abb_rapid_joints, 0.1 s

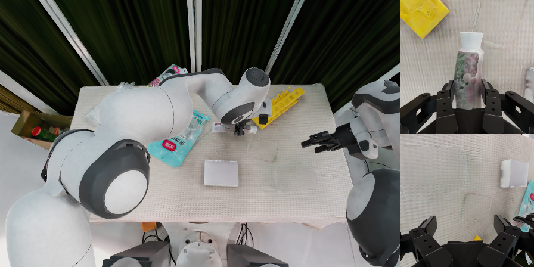R joints 1 22 -32 -120 41 108 78, 467 -396 130, -8 57 -82, 0 82 57, 85. L joints 0 48 -40 -93 37 127 -8, 564 -136 79, -1 0 -100, -100 3 1, 38. Camera 194 11 884, 38 0 -92, 4 -100 1
T_ROB_R: MoveAbsJ [1.2,22.5,-32.0,-119.6,40.8,107.8,78.5], vmax, fine, tool0;
T_ROB_R: g_MoveTo 84.9;
T_ROB_L: MoveAbsJ [-0.5,48.0,-40.4,-93.5,36.9,127.1,-8.4], vmax, fine, tool0;
T_ROB_L: g_MoveTo 38.3;

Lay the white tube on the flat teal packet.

T_ROB_R: g_MoveTo 85.0;
T_ROB_L: MoveAbsJ [-0.2,47.7,-40.5,-93.8,36.7,127.2,-8.5], vmax, fine, tool0;
T_ROB_L: g_MoveTo 0.0;
